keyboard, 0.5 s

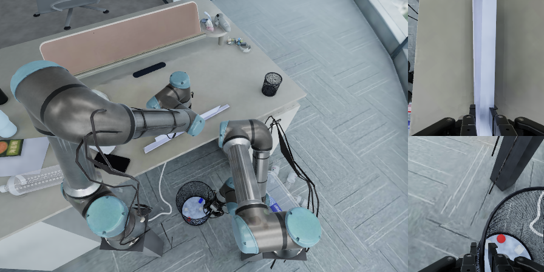R 59 1441 338, -40 86 -31, -75 -11 65, 19. L -76 929 631, 1 100 0, -56 0 83, 20. Camera 1708, 2 85 53, 100 -2 0

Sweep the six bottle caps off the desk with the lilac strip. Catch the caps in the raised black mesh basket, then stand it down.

R> d17 r37 w14 z34 L> r41 z27
